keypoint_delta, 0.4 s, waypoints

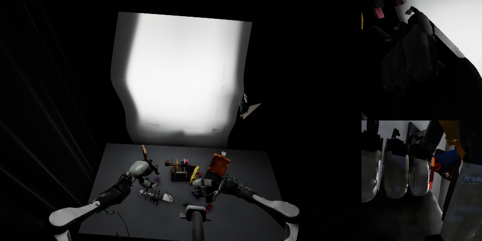R 101 998 455, -89 -33 33, 26 -94 -22, 19, tips 32 96 73, 33 51 79, 25 75 10, 40 75 -2, 55 74 -17. L -100 949 461, 96 26 -13, 19 -20 96, 38, tips 34 -105 70, 35 -42 73, 16 -73 11, 30 -72 -4, 44 -72 -18. Camera 1166, 2 73 68, 100 -3 0

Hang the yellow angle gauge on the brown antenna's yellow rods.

R431504452551461560556501584t500500500i500500500 L500500500501500505500502496t500501500i500500500
